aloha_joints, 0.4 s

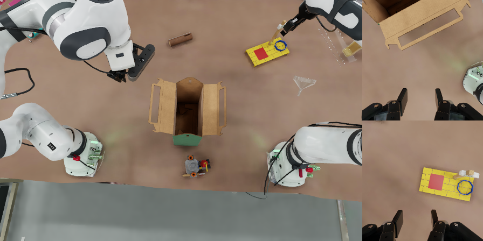R joints -9 -12 16 -124 14 118 -37, 504 -422 327, 6 14 -99, 62 -78 -7, 49. L joints -42 -32 -12 -128 -4 92 65, 212 229 417, -2 8 -100, -90 42 5, 48. Camera -145 23 1114, 26 0 -96, 5 -100 1
[-0.725, -0.560, -0.215, -2.230, -0.066, 1.614, 1.135, 0.53, -0.159, -0.216, 0.276, -2.172, 0.245, 2.052, -0.647, 0.54]

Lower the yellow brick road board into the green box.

[-0.740, -0.769, -0.157, -2.399, -0.095, 1.641, 1.253, 0.53, -0.159, 0.294, 0.279, -1.650, -0.060, 1.959, -0.326, 0.55]
